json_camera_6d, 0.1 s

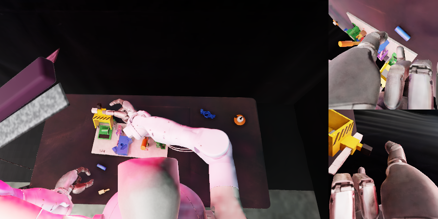R -261 3 1093, -95 10 30, -24 43 -87, 67, tips -60 -50 201, -58 -131 203, -28 -74 101, -8 -76 93, 11 -84 84. L -347 319 1079, 55 18 82, -60 -59 54, 29, tips -48 76 195, -46 114 194, -28 79 96, -7 80 91, 12 87 82. Camera 1201, 0 -41 -91
{"right": {"position": [-0.261, 0.003, 1.093], "rotation": [0.215, 0.898, 0.383, -0.236, 0.428, -0.872], "gripper": 0.067, "thumb": [-0.060, -0.050, 0.201], "index": [-0.058, -0.131, 0.203], "middle": [-0.028, -0.074, 0.101], "ring": [-0.008, -0.076, 0.093], "little": [0.011, -0.084, 0.084]}, "left": {"position": [-0.347, 0.319, 1.079], "rotation": [-0.579, 0.786, 0.216, -0.602, -0.590, 0.537], "gripper": 0.029, "thumb": [-0.048, 0.076, 0.195], "index": [-0.046, 0.114, 0.194], "middle": [-0.028, 0.079, 0.096], "ring": [-0.007, 0.080, 0.091], "little": [0.012, 0.087, 0.082]}}

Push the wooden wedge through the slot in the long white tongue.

{"right": {"position": [-0.261, 0.003, 1.093], "rotation": [0.216, 0.898, 0.383, -0.236, 0.429, -0.872], "gripper": 0.070, "thumb": [-0.060, -0.051, 0.201], "index": [-0.058, -0.131, 0.203], "middle": [-0.028, -0.074, 0.101], "ring": [-0.008, -0.076, 0.093], "little": [0.011, -0.084, 0.084]}, "left": {"position": [-0.329, 0.371, 1.079], "rotation": [-0.803, 0.565, 0.190, -0.446, -0.781, 0.436], "gripper": 0.031, "thumb": [-0.048, 0.077, 0.195], "index": [-0.046, 0.114, 0.194], "middle": [-0.028, 0.079, 0.096], "ring": [-0.007, 0.080, 0.091], "little": [0.012, 0.087, 0.082]}}
